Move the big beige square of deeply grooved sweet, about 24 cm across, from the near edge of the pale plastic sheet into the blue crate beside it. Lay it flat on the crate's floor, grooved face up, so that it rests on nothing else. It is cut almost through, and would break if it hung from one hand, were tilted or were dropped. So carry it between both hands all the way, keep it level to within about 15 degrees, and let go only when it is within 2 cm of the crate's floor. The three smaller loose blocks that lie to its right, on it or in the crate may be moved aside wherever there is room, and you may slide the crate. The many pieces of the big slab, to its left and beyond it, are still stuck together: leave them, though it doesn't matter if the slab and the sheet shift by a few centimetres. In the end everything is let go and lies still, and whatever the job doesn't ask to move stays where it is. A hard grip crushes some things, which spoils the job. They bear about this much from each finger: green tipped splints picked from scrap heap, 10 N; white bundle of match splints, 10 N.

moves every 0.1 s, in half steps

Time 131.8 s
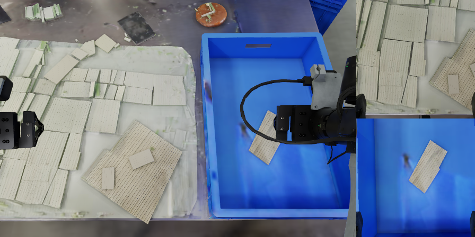C565 R569628311502590543600500495098 L421631306497591542600501504098

R504520504498504500500 L512520499496506502495
R505538510498508500500 L524540500492512503495
R509560517496514502500 L538560499490518505486
R510562521500518500500 L542562501491522507489
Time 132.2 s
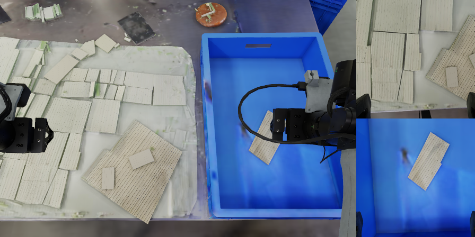C565 R570636312502593537600501492098 L426640304500594534600501497087

R512554525504518498500 L540556503495522508494
R512554529506520498500 L538554507497522508489
R514552531508520499500 L539556509497524508489
R514556531506520498500 L539558509495526510493
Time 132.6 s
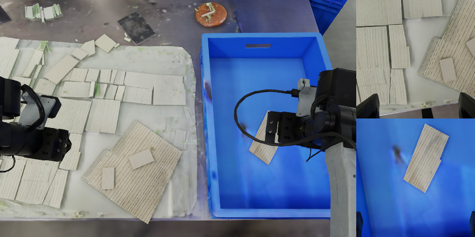C565 R572648314505594534599501483098 L433652303503597526599501484074

R513558533506520498500 L541560509495526510489
R513560535504520498500 L541562509495526510489
R513564535504520498500 L539568511493524508494
R515570535502522498500 L539572511491524507489
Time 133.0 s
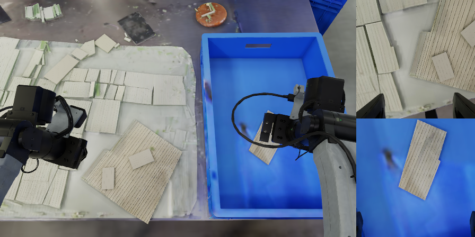C565 R574660317508594532597501474098 L440662302503598519596503471061

R515570535500522498500 L541574513489526507489
R515568537500522498500 L543572511489526507494
R515570537502522498500 L543572511491526507489
R515572533502522498500 L543572509491526507489
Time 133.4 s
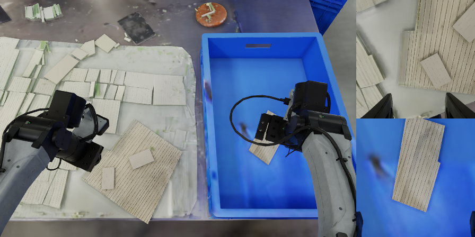C565 R576672320511595528594500465098 L447675301502599511591503458046

R516570531502520498500 L543572509491526507493
R515568533500520498500 L543572509489526507489
R513564533500520498500 L539568509490524505489
R512556529502518498500 L534560507492522505494
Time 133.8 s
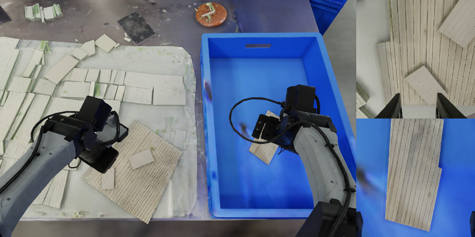C565 R577682323512596525590499457098 L453685301500600504585502448033

R510548523502516498500 L528550504494518504500
R509530517502512498500 L520532504496514504500
R507524515502510498500 L516528501496512504493
R505522512500508498500 L512526501496510504493
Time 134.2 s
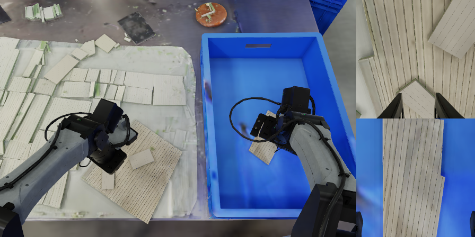C565 R579688326514596525588500452098 L457691302499600501581501441029

R505526508498508498500 L512526499496510504500
R504526504496506498500 L510524499496510504500
R504524502498506498500 L508522497496508504500
R504522502498506498500 L506520496494508504500
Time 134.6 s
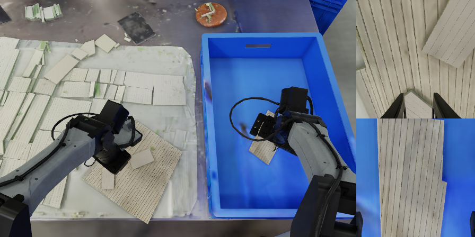C565 R579691327514596524586500450098 L459694302499600500579501439027

R504522502498506498500 L506522494494508504500
R504520502496506498500 L506520494494508504500
R502516500 L504514496496508504500
R500512500 L502510496496506502500
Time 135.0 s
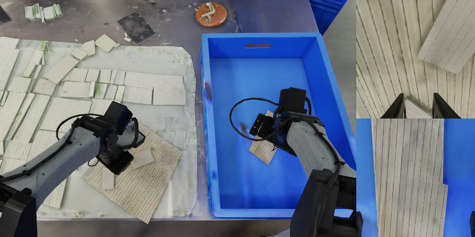C565 R580693327515596523585499448098 L460696302498600498578500437027

R500508500 L498506496
R500506500 L498504496
R500506498 L498504496
R500506498 L496504496
R500506498 L496504496
R500506498 L496504496
R500506498 L496504496
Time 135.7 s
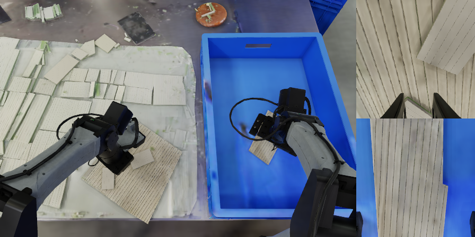C565 R580694327515596523585499447098 L460697302498600498577500436027

R500506498 L496504496
L498504496
L498502496
hold
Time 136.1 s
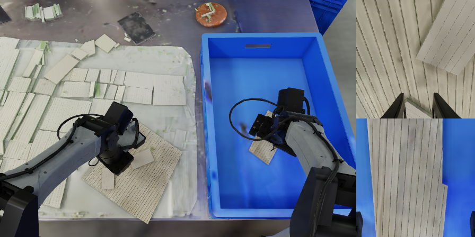C565 R580694327516596522585498447098 L460697302498600498577500436027

hold
hold
R497508508 L503502490500516502500
R497516516 L504504478500534502500
R497520516 L504506470500548500500
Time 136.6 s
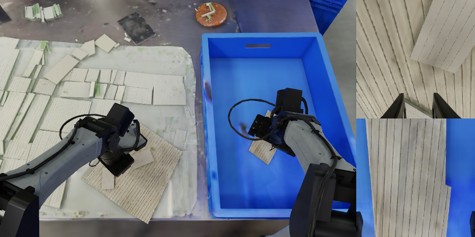C565 R579697327516596521585497447098 L460698300497600496571500429027

R499514514 L505504466502554500500
R501504514 L504498478504546498500
R503504512 L507494489506538496500
R501508508 L506498498508524497500
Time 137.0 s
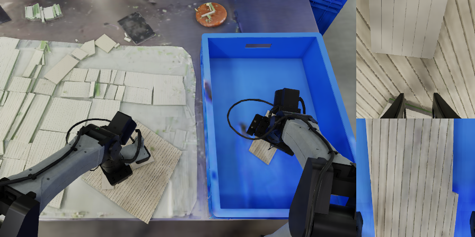C565 R579698329516596522585498447098 L459700295495600495554499416027

R502512504 L504504500506514496500
R500514500 L504506502506508496500
R500516498 L504506504506504496500
R500516498 L500506502506502496500
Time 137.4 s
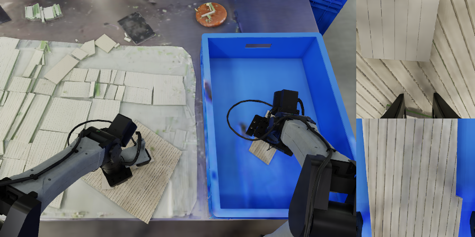C565 R579700329516596522585498447098 L459701295495600496550499414027

R500516500 L496508498
R500510502 L489508493
R500510498 L481506488
R500510496498498500495 L473506482
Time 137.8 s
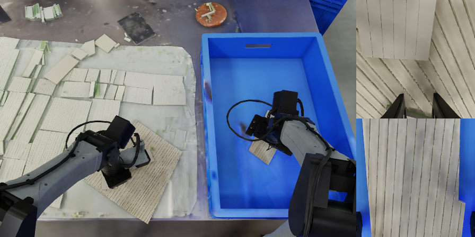C565 R579701330516596523585499447098 L459702295497600499549501413027

R498510494498498500495 L466504479
R499510492498498500494 L458504473
R501510492496498500494 L454504468496500504500
R499510490496498502494 L453502466494494506500
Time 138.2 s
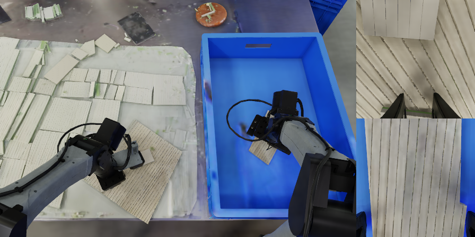C565 R579701331517595525585499447090 L456702294500600501550501413026

R499510488496498502494 L455502464494488506500
R499510488496498502494 L455502462494480506500
R499510488494498502494 L453502458494476506500
R499510488494500502494 L455502456494472506500
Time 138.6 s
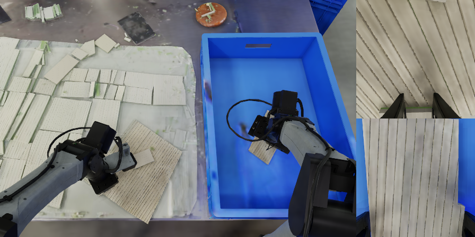C565 R579701331517595525585499447082 L451702292499600501555501416026

R499510488494500502494 L457502457494468504500
R499510488494498502494 L459500455494468504500
R499510488494498502494 L461500455494466504500
R499510486494498502495 L464500453494466504500
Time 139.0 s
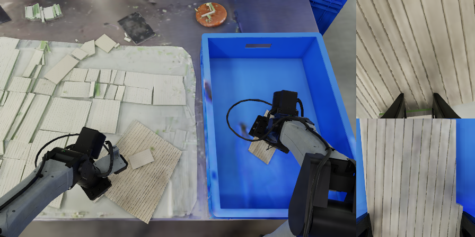C565 R579701331517595525585499447079 L446702288499600501566502425026

R499510486494498502495 L465500455494466504500
R499494488494498502507 L471488460494470502500
R499480486494500502500 L477476464494474502500
R499464488494500502500 L497456482496482502500
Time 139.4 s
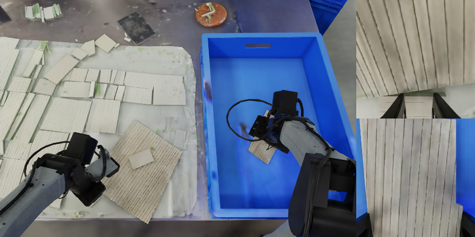C565 R579701330517596524585499447078 L442700282497600498576501434026

R499450490 L518440497498486500500
R499452492 L547450520500486500500
R500458498 L568466531502484500500
R502464502 L574486530498482500500
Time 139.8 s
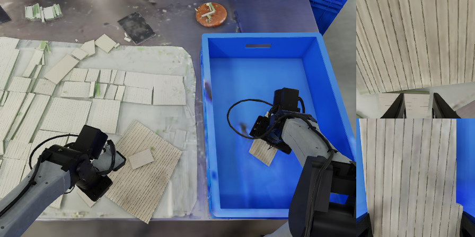C565 R579699329516597520585497447079 L448694285497600499577502436026

R502470504 L570496530496480500500
R501468508506498500500 L564492533500478500500
R503468510508498499500 L558490533502480498500
R503468510508498499500 L548490528502482498500
